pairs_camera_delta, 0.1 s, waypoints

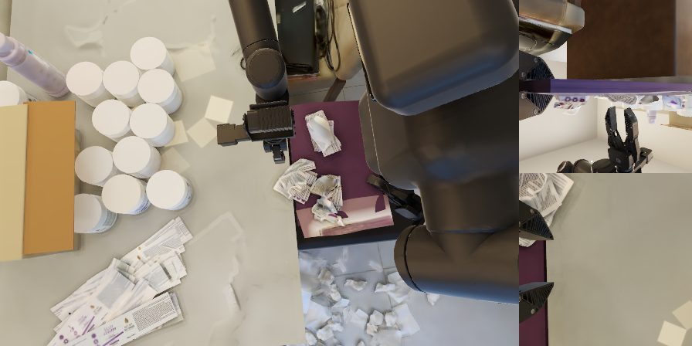R 55 -76 851, 15 15 98, -6 -98 16, 51. L 328 23 901, -83 -56 10, 0 -17 -99, 10. Camera 880, 0 -17 -99

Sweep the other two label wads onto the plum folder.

R: position x=-15 y=+15 z=-5 rotation rx=-0.1 ry=+2.7 rz=-0.6 grip=+1 | L: position x=+0 y=+0 z=+0 rotation rx=+0.1 ry=-0.1 rz=+0.0 grip=-10
